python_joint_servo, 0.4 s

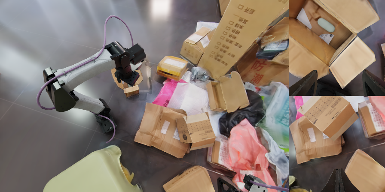R joints 4 70 80 -74 -28 -8, 251 -213 292, 36 49 -79, 39 -85 -35, 0. L joints 5 72 68 -80 -6 -21, 212 349 197, 11 12 -99, 44 -90 -6, 54. Camera 76 -18 810, 23 36 -90, 84 -54 0
right.servo_j([0.070, 1.216, 1.402, -1.297, -0.488, -0.142])
right.gripper.move(0.000)
left.servo_j([0.089, 1.255, 1.194, -1.394, -0.113, -0.358])
left.gripper.move(0.054)

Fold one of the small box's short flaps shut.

left.servo_j([-0.041, 1.156, 1.082, -1.325, -0.155, -0.086])
left.gripper.move(0.060)
